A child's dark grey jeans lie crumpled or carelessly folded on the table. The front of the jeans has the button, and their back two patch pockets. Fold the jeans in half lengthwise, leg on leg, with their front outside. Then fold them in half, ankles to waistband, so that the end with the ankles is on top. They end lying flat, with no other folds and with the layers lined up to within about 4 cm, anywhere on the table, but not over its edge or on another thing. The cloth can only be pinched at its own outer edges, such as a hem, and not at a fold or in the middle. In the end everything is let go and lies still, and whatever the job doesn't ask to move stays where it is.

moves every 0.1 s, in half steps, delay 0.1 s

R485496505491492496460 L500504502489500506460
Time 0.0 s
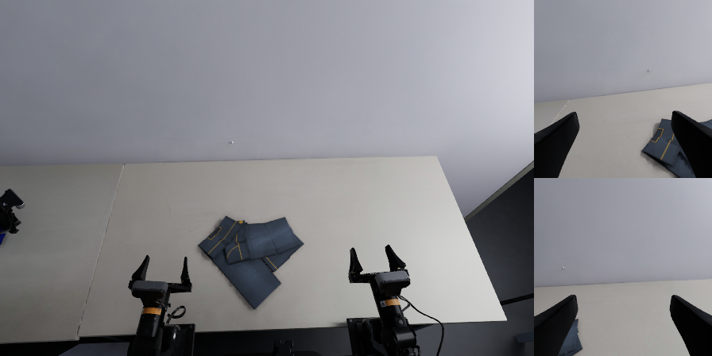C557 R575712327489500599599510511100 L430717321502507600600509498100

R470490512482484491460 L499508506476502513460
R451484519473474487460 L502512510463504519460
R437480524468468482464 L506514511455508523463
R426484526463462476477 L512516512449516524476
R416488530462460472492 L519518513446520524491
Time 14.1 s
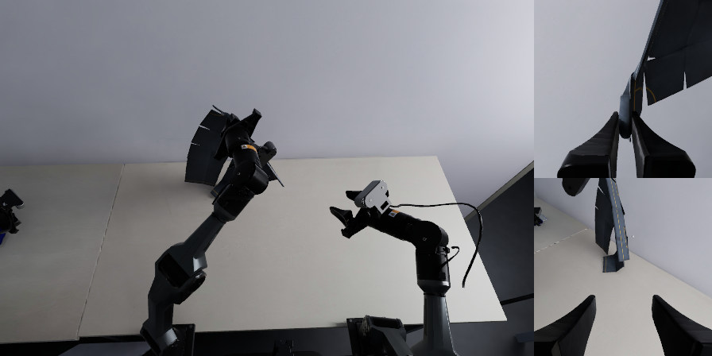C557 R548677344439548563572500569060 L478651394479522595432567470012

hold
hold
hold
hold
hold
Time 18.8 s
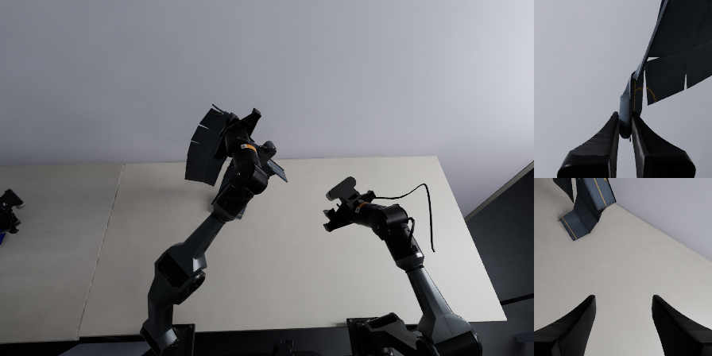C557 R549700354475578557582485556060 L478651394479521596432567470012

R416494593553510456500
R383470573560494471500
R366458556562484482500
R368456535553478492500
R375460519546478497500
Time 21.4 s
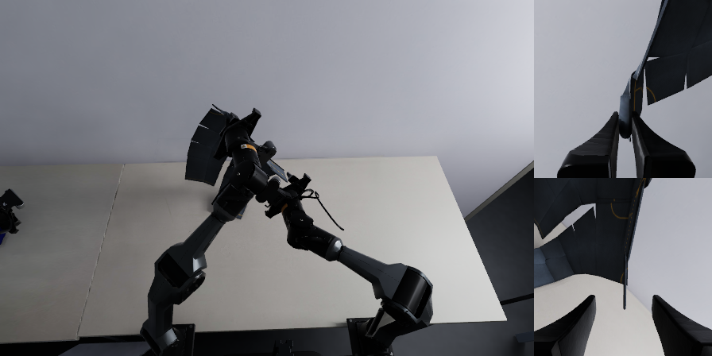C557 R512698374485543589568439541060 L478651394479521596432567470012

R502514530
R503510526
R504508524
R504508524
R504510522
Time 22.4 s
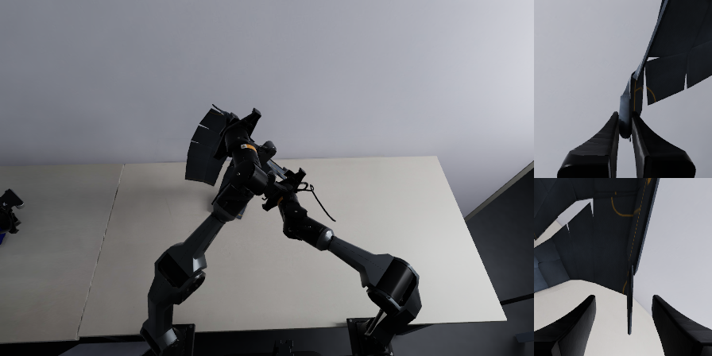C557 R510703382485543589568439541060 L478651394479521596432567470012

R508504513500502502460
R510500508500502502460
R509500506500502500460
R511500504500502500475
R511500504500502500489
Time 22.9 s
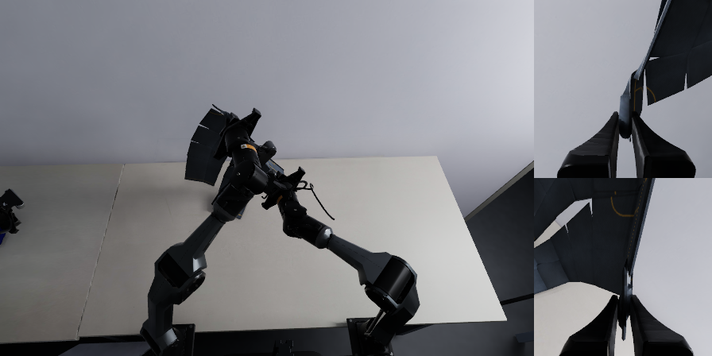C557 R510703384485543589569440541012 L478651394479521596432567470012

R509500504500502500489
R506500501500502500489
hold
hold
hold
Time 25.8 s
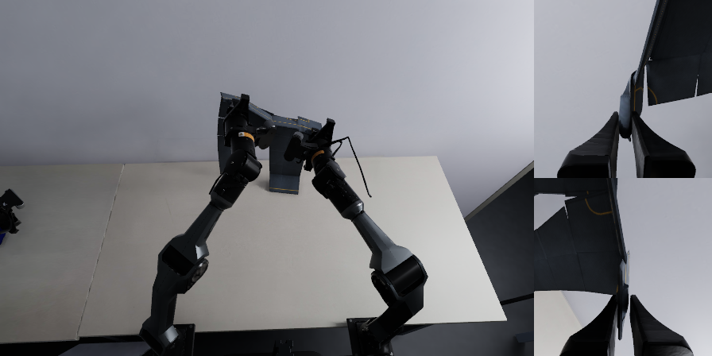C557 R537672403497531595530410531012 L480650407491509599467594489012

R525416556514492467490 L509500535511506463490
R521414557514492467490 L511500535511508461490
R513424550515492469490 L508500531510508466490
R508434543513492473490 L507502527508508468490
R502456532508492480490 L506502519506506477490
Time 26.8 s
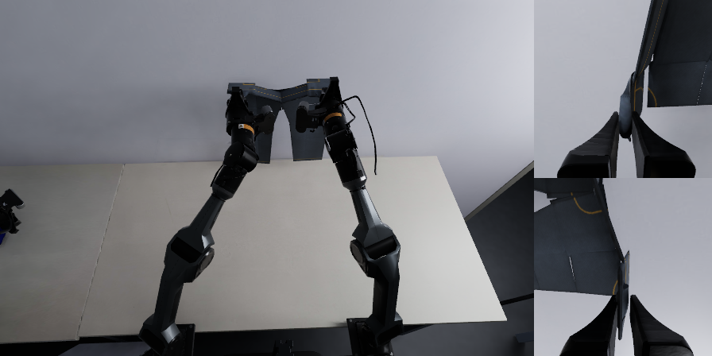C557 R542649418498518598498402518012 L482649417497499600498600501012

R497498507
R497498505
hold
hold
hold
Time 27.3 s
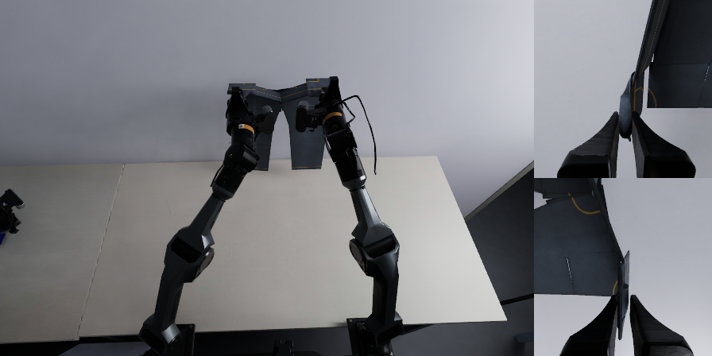C557 R542649418497518598498402518012 L482650417498500600499600500012

L500496498
L500496498
L500496498
L498496498
L500496498
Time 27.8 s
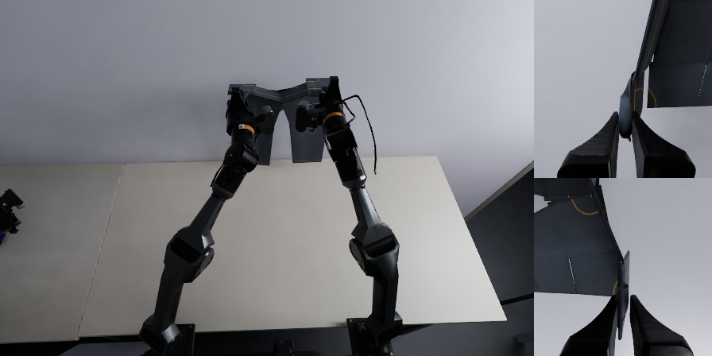C557 R542649418497518598498402518012 L482650417498500600499600500012

hold
hold
hold
hold
hold
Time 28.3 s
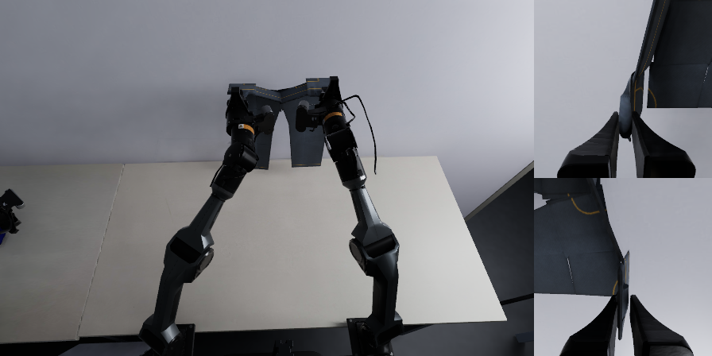C557 R542649418497518598498402518012 L482650417498500600499600500012

hold
hold
hold
hold
hold
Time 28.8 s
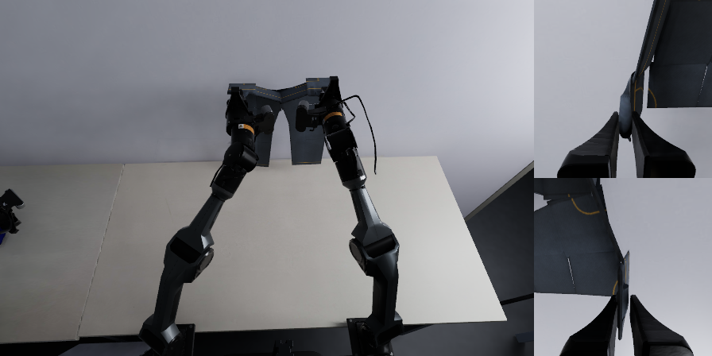C557 R542649418497518598499402518012 L482650417498500600500600500012

hold
hold
hold
hold
hold
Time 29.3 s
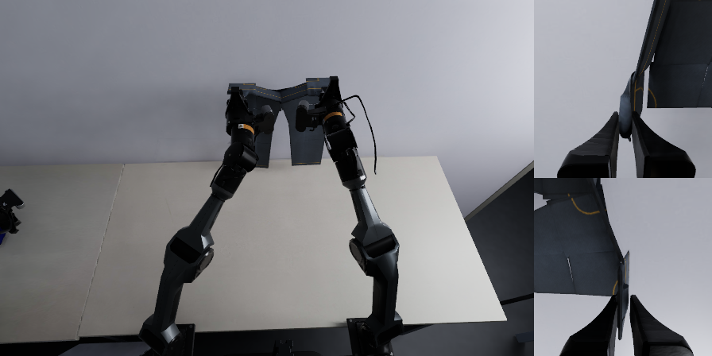C557 R542649418497518598499402518012 L482650417498499600499600501012

hold
hold
hold
hold
hold
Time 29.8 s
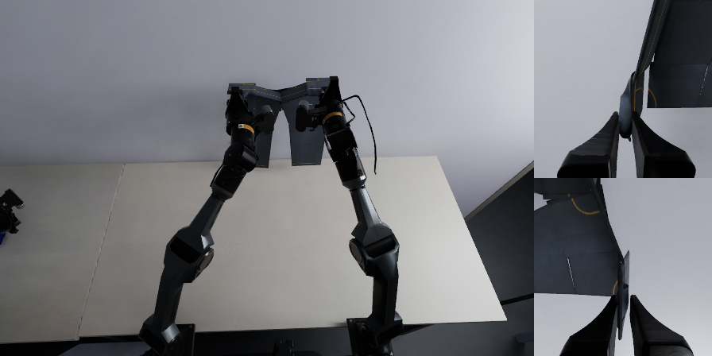C557 R542649418497518598499402518012 L482650417498499600499600501012

hold
hold
hold
hold
hold
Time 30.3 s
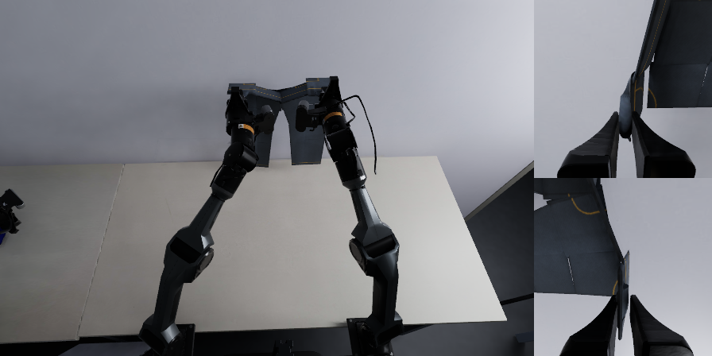C557 R542649418497518598499402518012 L482650417498499600499600501012

hold
hold
hold
hold
hold
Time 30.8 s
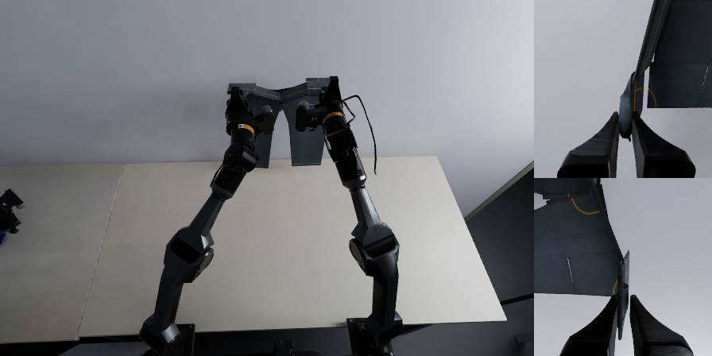C557 R542649418497518598499402518012 L482650417498499600499600501012

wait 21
R500504500498500500490 L500504500498500500490
R500508500 L500508500496500501490
R502518500492500500490 L500516500492500500490
R502526498488500500490 L500524498488500500490
R503536495482500499490 L501532496484500499490
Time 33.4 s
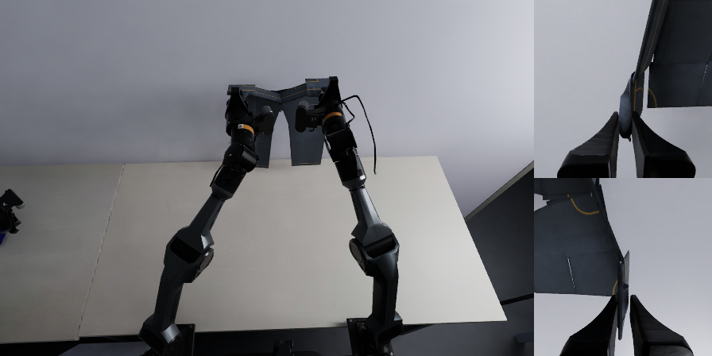C557 R541649418496519598499402519012 L482651417497502600499600498012

R505544493479502498490 L501538496480500500490
R506548487475502499490 L502542487475500499490
R505548481475502499490 L502540479473500499490
R505550471471500497490 L504538469471502497490
R505546460471500497490 L508532458471502497490
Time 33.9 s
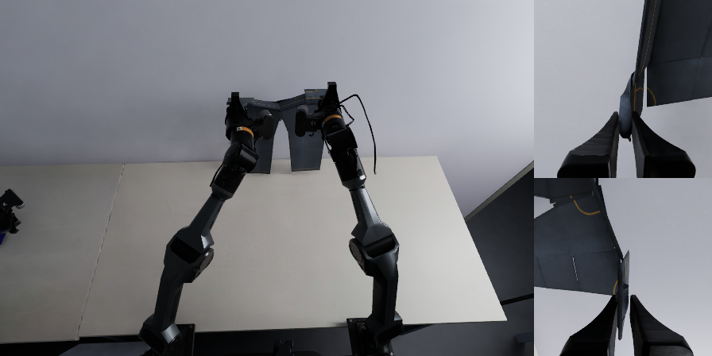C557 R542657417497531595499405531012 L481660415496518598499598482012

R505540448471500497490 L509528450471502497490
R503536442471500499490 L508530446469502498490
R500538437471500499490 L507534440469502498490
R498542433471500499490 L508538435471502497490
R498546425473500499490 L509538427473502497490
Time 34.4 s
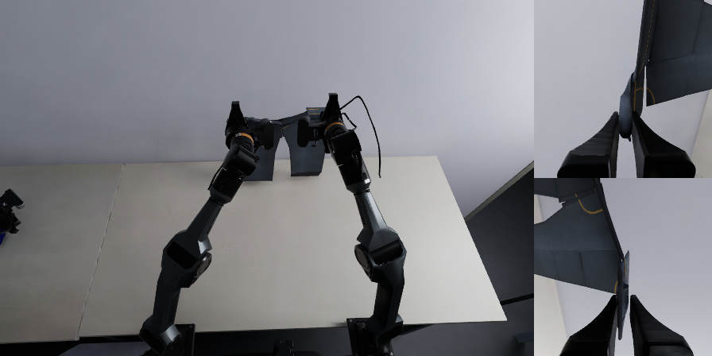C557 R543664408498548588498412548012 L481666406495538592500593462012

R499548421475500499490 L510540423477502496490
R501548416476500500490 L509540419479502496490
R502546414478500500490 L509542417479502496490
R504550412478500500490 L507546415479502496490
R503556410477500498490 L506550413479500496490
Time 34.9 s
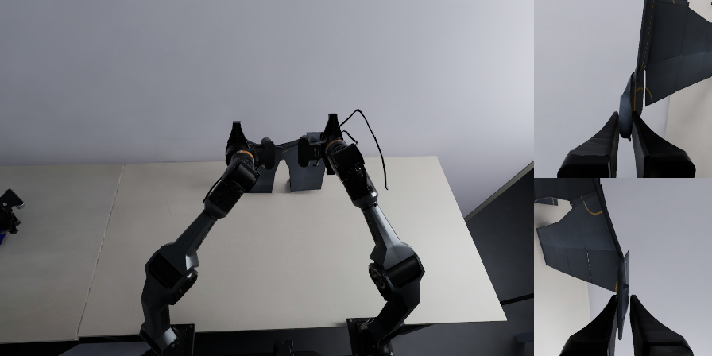C557 R543673393497560580497420560012 L482675390496552585499585448012

R503564408475502499490 L507558409479500496490
R503570406475502499490 L507562407481500495490
R505574406477502498490 L507568407479500496490
R507578405477502498490 L505572407479500496490
R509582407479502498490 L505578407477500496490
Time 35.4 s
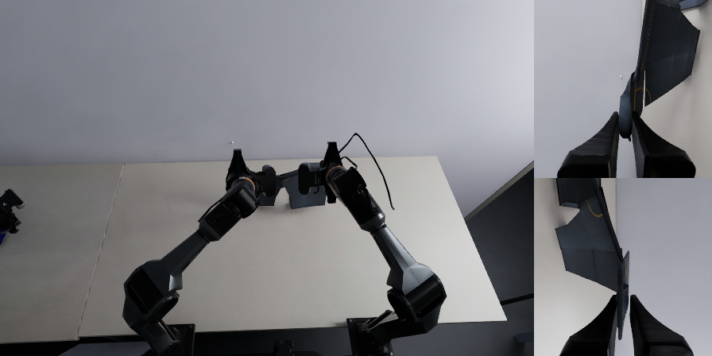C557 R543686375497572570497430572012 L483686372497564577500577436012

R509586409481502497490 L505586406473500495490
R508590411483500497490 L505592406469500496490
R507594415485500497490 L505596406467500496490
R507594417487500496490 L505600407463498497490
R507596419489500498490 L503602408461498497490
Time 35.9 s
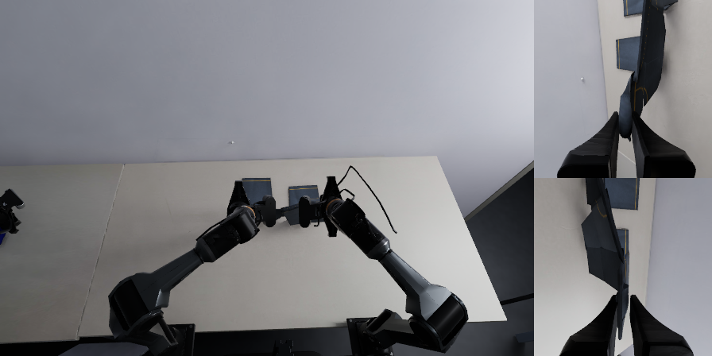C557 R544704356498580559497441580012 L483704354498578563501563422012

R508596423493500497490 L503602408455498496490
R506596426 L503600408451500497490
R507594429 L504598412448500495490
R508594431 L502600412447502498490
R508588435 L501598418449500499490
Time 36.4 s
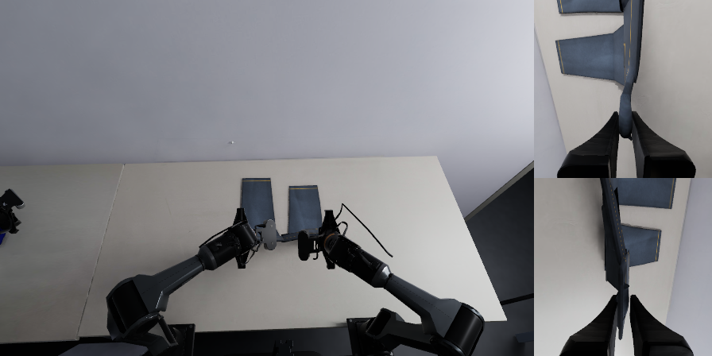C557 R544724340498583556497444583012 L484723337500593536503536407012

R509584439 L502596422453500501490
R510578447 L503590430459500499490
R510574453 L504584436465500500490
R510566455 L503576440471500499490
R510560457 L503570442478500500490
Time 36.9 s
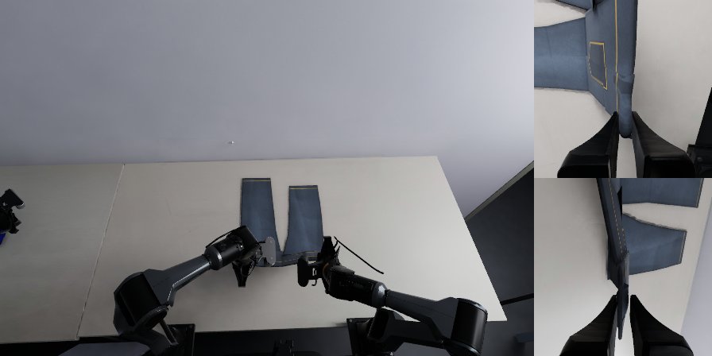C557 R545742327497583556498444583012 L484742322499600507504507400012

R511556459 L502562445484500501490
R513552461 L503556442488500500490
R515548461501500494490 L505552440492500500490
R515546459501500494490 L505550438
R516546456503500493490 L502548436
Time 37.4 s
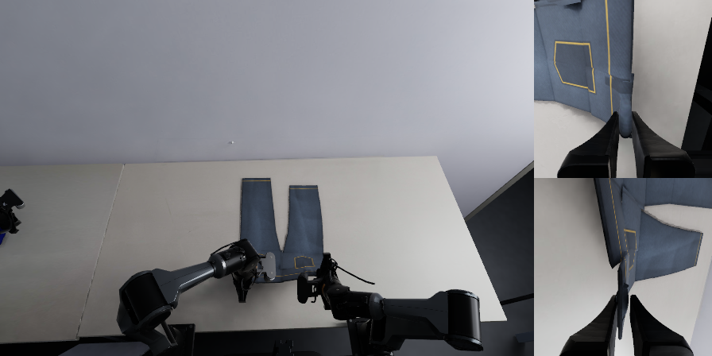C557 R544750319496583556499444583012 L484751313499600500503500400012

R516544456503502493490 L502546435
R517540458503502493490 L502540436
R519534460504502491490 L501534439
R521526470504500491490 L501528449
R525518479506502491490 L498522458
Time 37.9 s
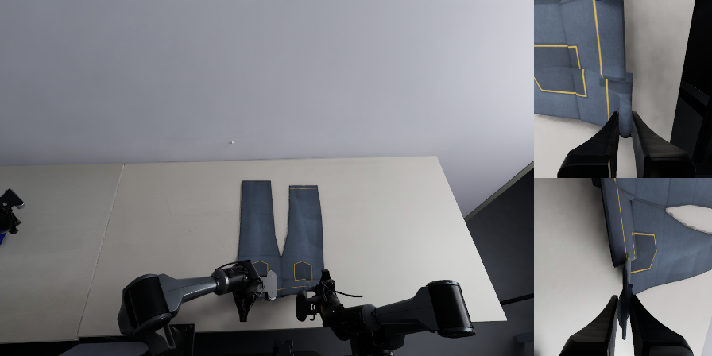C557 R543758308494584555499445584012 L485759301498600500502500400012

R527510491506502491524 L499514472498498500524
R526506497506502489524 L498508478498498500524
R526498499502502489517 L498504480498498500518
R528494497496502489500 L496502478
R526476495486502488500 L494490479
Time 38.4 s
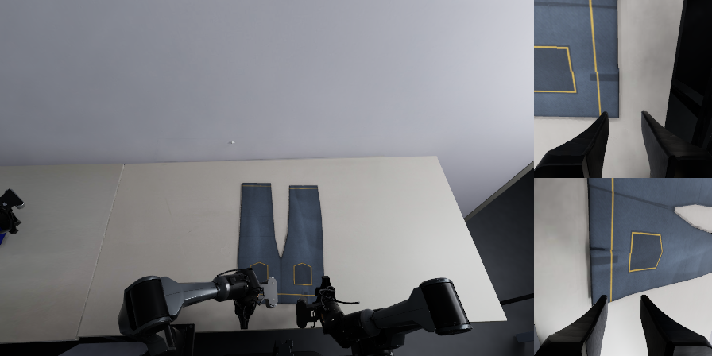C557 R544759305495584553498447584034 L485760298498600500503500400034

R520462496476502490500 L494478481
R514448512468504492500 L495464493498496500500
R512444522462504493500 L493452503498492500500
R496452545467514498500 L492454514498478500500
R479464561472524503500 L488460523498464500500
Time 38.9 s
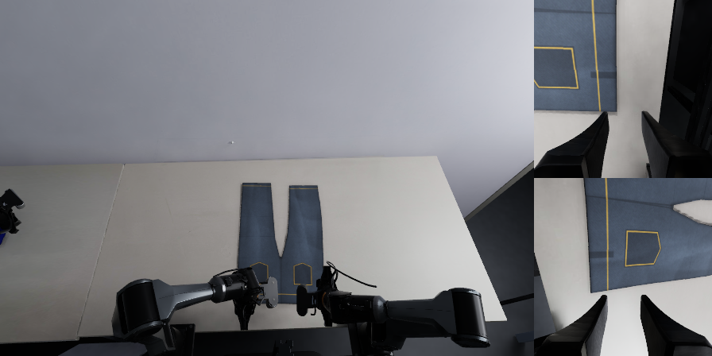C557 R543750308496593537503463593034 L485754298500600501505501400034

R457486585482544512500 L484478525498444500500
R440504601491558516500 L484492523498430500500
R425514610495568519500 L484502523498420500500
R416516615500574524500 L484506523498416500500
R411518612502574524500 L486510523498418500500
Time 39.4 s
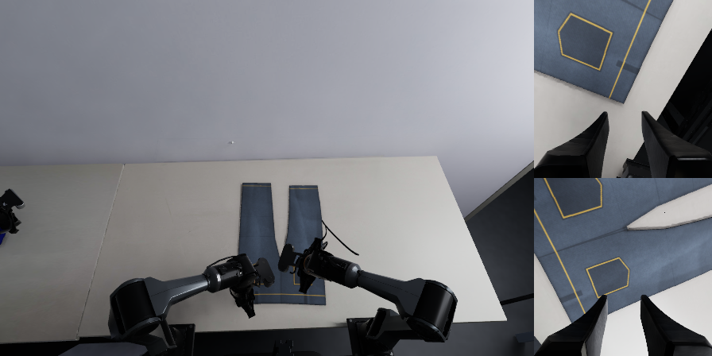C557 R530747328496595530539474588034 L483750304500600500546500411034

R408522607502572524500 L488516521498420500500
R400526598502566520496 L489522516498426500495
R395530591503564518500 L490528512498428500495
R390532586503562518500 L487534507498430500500
R393534579501562516500 L487536505496432503500
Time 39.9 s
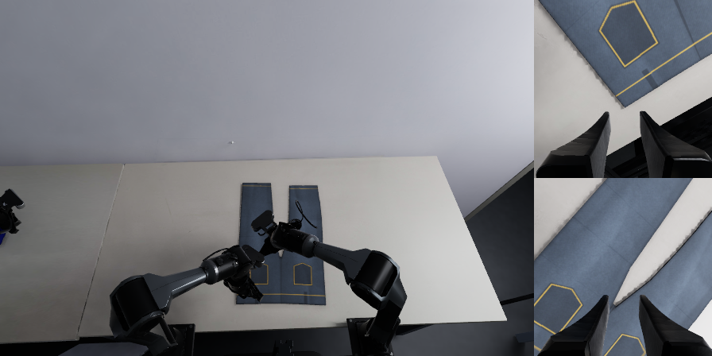C557 R507752351493593535581485557031 L481752308500600500585500447031

R391536571501560514500 L487538505496432503500
R391536569500558512500 L487538505498434502500
R403534559500552510500 L486534503498440500500
R418530552499548506500 L486532503498446500500
R447524532499534504500 L488524500498460502500
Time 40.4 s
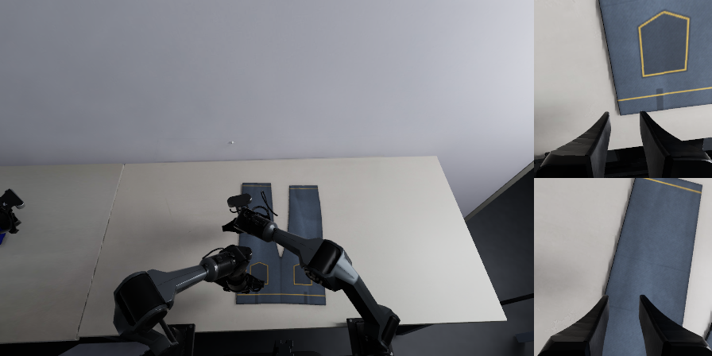C557 R481758368494592540598498520031 L479758310500600499600500490030

R470518516498524500500 L491520498498472502500
R492514501497512496500 L493516495498486502500
R501508494497504494500 L493512495498494502500
R506508489497502494500 L493512495
R508508486497500494500 L491510494
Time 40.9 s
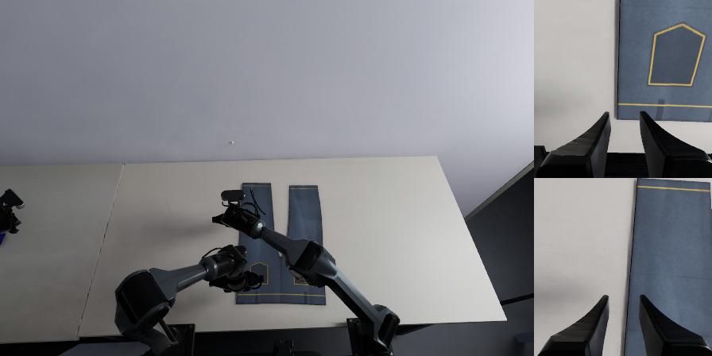C557 R474760373496591541600502506031 L479760311500600499600500506030

R508508488497500493500 L491510494
R508508488497500493500 L493508495
R506506489497500494500 L498506498
R505504493 L500502498
R504502497
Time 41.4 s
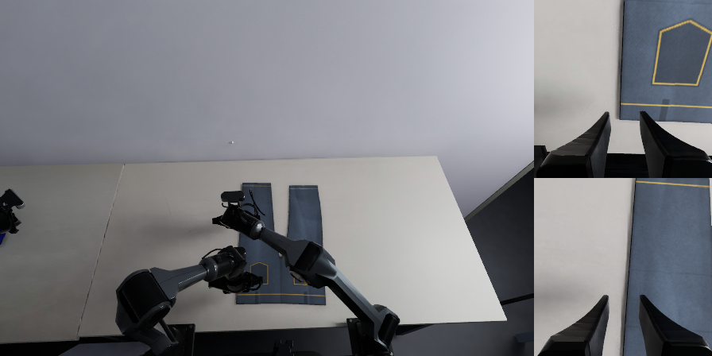C557 R475761372497592540600500506031 L478761310499600499600501506030

hold
hold
hold
hold
hold
hold
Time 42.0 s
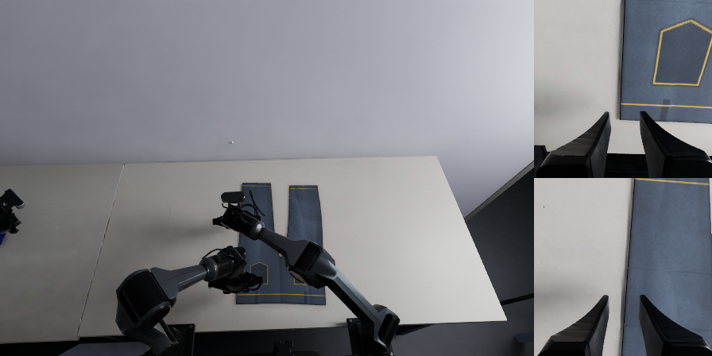C557 R475761371498592539600500506031 L478761310499600499600501506030

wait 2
R502508522501502506500 L499512506
R506518544500504510500 L498522513500504500500
R508528564499504516500 L499534516
R510534573500506520500 L499536518500506500500
R505528568500504520500 L501532516500506500500
R497522558501502518500 L500530512500506500500
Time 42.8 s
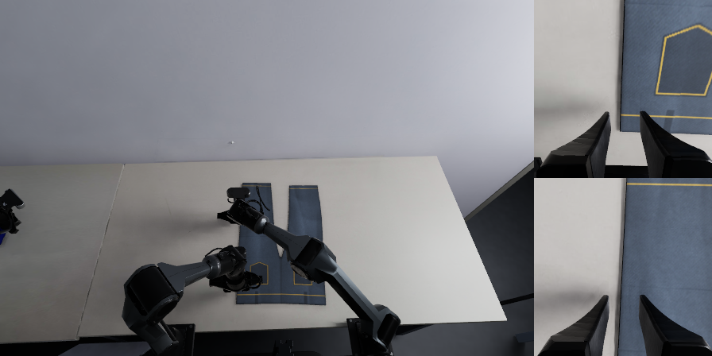C557 R478766379494592538600505503031 L478766312499600498600501505030

R490518545503500514500 L501530508
R489516537502500512500 L501528506
R491514530502500510500 L501524506
R493508526502500510500 L501516504
R492506522501500508500 L500516502
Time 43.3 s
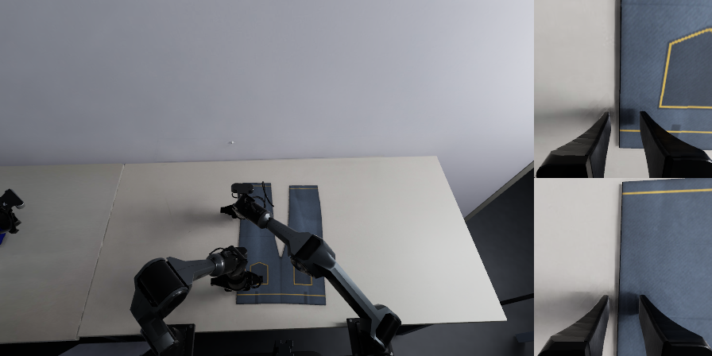C557 R478771385489592538599511501031 L478771314499600499600501504030

R492508520503500506500 L498516500
R493512518 L498520500
R495518517 L500520500
R499518514 L500518500
R504518509498500502469 L498516500500502500470
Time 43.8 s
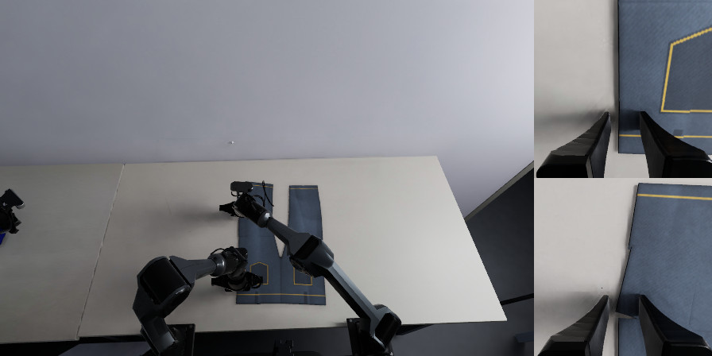C557 R475771388486591540599514502031 L478772314499600499600501503030

R507520507498500500469 L498516500500502500470
R507522505498502500484 L493516497498502502482
R507518505498502500487 L497516496498500500489
R507518507498502500487 L497516496498500500489
R507518507498500500487 L497514496498500500489
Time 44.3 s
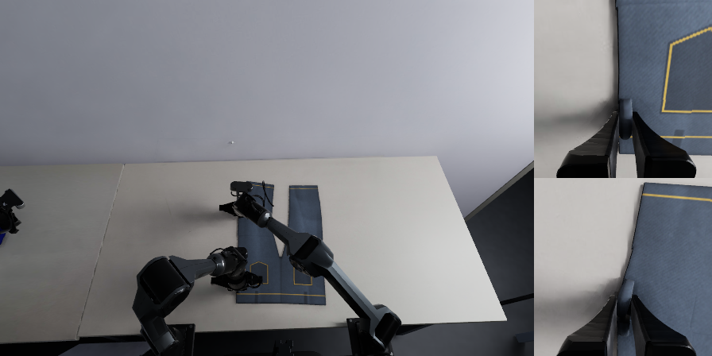C557 R475771388486591540599514502015 L478772315500600500600500502012

R505518507 L497514496
R505518505 L499514496
R507516505 L499514496
R507516505 L499514496
R507510505 L499506496
R507502505 L499496496
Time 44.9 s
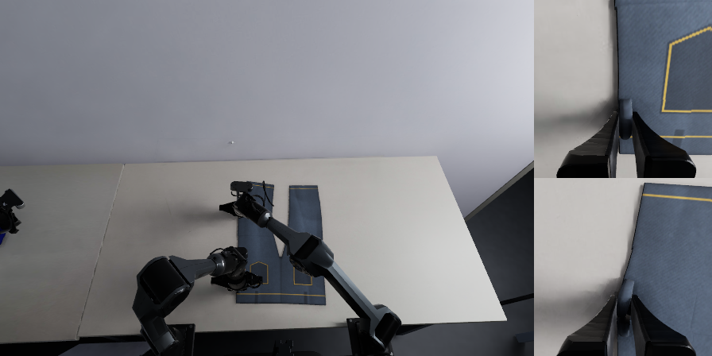C557 R475771388486591540599515502015 L478772315500600500600500501012

R509484506502500498490 L504470497
R512464508504500497490 L506446497
R514442508506498497490 L512416498
R516416509509498496490 L518398499
R518394511512498498490 L528388497
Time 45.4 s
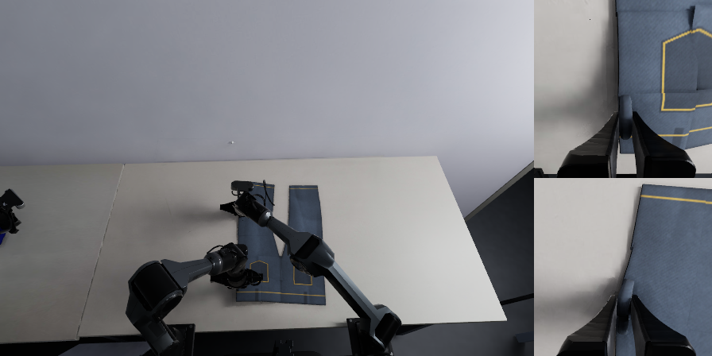C557 R477769388487591539599513502014 L478764315499600499600501502012

R522384510512498500490 L536388495499500496490
R532384506511498502490 L548390493500502492490
R540386505509500502490 L555392492502502489490
R550392505506500501490 L572398491503502483490
R556398504 L579404489502500479490
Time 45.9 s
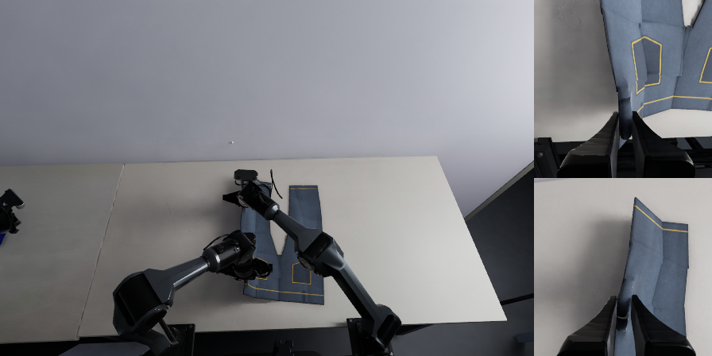C557 R483748389487589544599513503014 L489741316504600502600496501012

R565410500502502500490 L592416489503500475490
R573420497 L597424488503500473490
R579436495498502500490 L604442489502502477490
R583446497496502503490 L606456488500502480490
R583464499497502507490 L604478489497502486490
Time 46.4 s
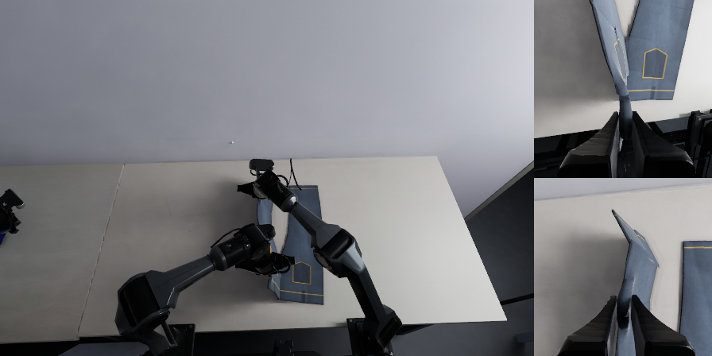C557 R497737389489590542599511501014 L506728316519598506598481500012

R582476501498502511490 L602490489496502491490
R576490502499502518490 L597508488497502494490
R572500505500500524490 L592520489495504497490
R566510506504500532490 L581534489496504501490
R563514509506500533490 L572542491496504503490
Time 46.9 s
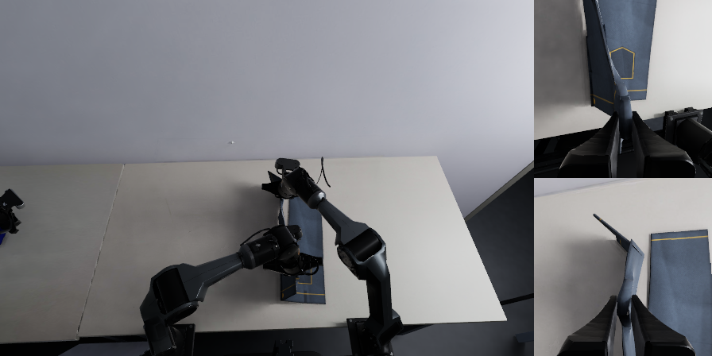C557 R516738387484592537598518497014 L526730315523597505597477499012

R557516512509500535490 L561546489495502505490
R556516514510500533490 L553546492497502507490
R552514515512500530490 L542542494497502507490
R552512515511500528490 L533540494499504506490
R550508515511500526490 L525536493499504506490
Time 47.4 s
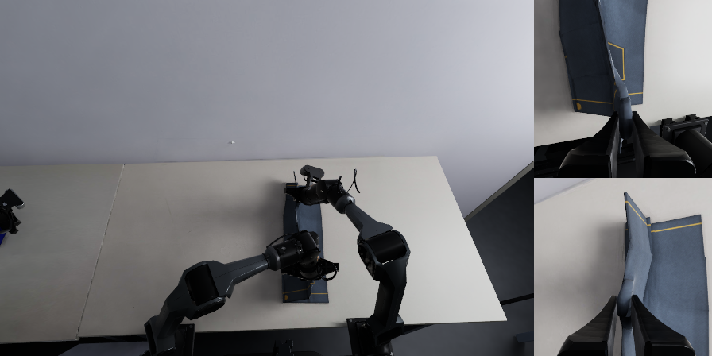C557 R531748387464586537592540495014 L537743315518598502598482499012

R552508515511500524490 L521532494499502506490
R552506515511500524490 L517526495
R551506513510500522490 L515522495499502504490
R549508511510500522490 L513518493
R546514508506500523490 L513514493
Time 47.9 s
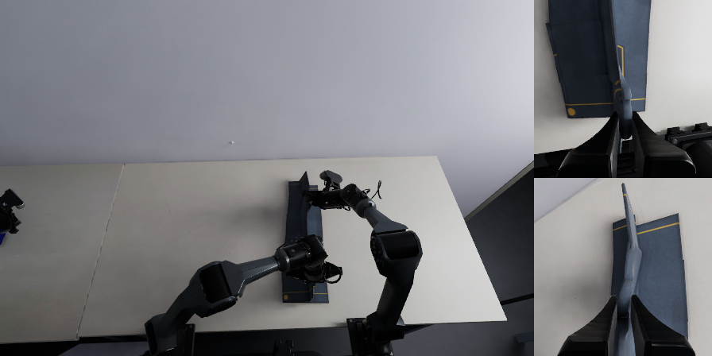C557 R542753388453579540585553495014 L539749315514599501599486499012

R539518503504498524490 L513510493500502502490
R533516500505498526490 L515508495
R522510500504498522490 L515504495
R516504501505498517490 L515500493
R509496502504496511523 L513496493500502500524
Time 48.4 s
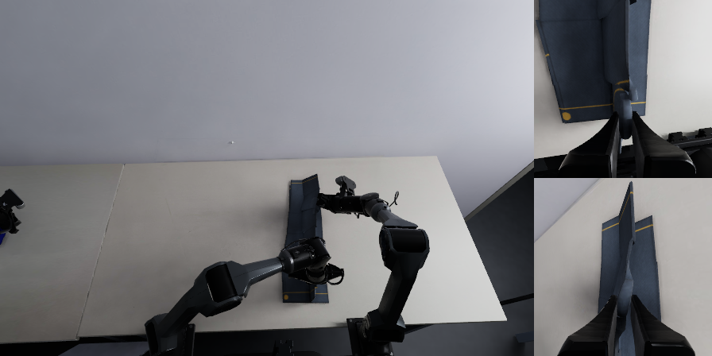C557 R551758388443571542576564495014 L541753315513599501599487499012

R505492503503496507523 L513494493500502500524
R509490502503498506516 L519494492500502498518
R513488504 L525494493499502496500
R521482504 L527488493501502494500
R525478505 L525482493500502492500
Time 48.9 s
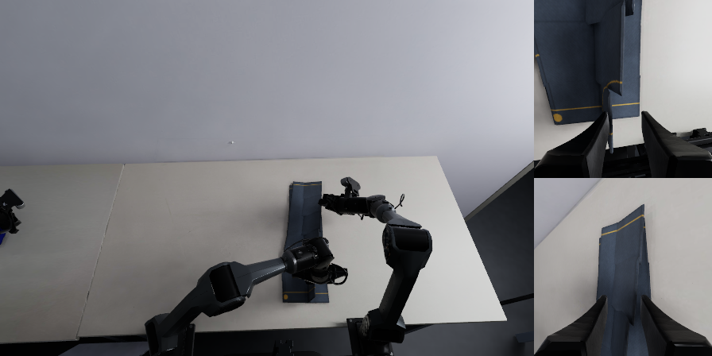C557 R555758388441569543574567495035 L544753315515599502599485498034

R520468508 L504474497500502492500
R513458516504496501500 L486466501501502494500
R500446520504494501500 L458454504
R492438524506494501500 L443446509501502494500
R487440527509486494500 L425444514503502495500
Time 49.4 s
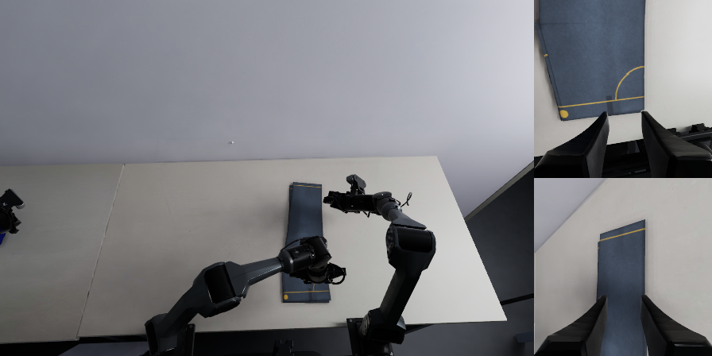C557 R559755389441569542574567494035 L540749315515599502599485498034

R483448530512480490500 L413446516506504497500
R479464530517464481496 L397452517508508499500
R473478531520452474500 L384456520513512502500
R471496530522442465500 L372458524517516503500
R473504529525436461500 L367460529521516504500
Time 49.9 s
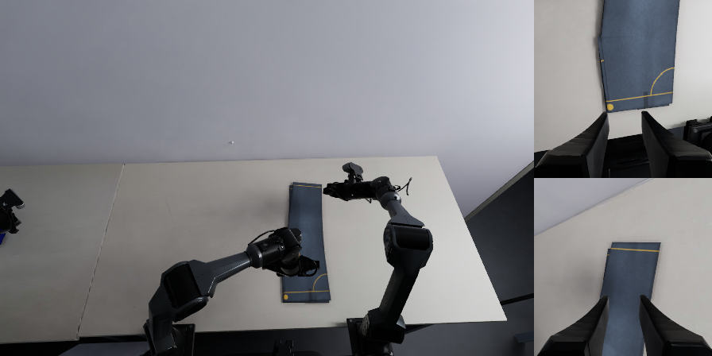C557 R558749396442572537580558513032 L519739318514599505599486494034

R473508531527432458500 L365460529521518504500
R475508531527430458500 L363460530521518504500
R476506533527430458500 L363462530521518506500
R476506533526432456500 L363462528521518506500
R478506533526432456500 L361464528523518506500
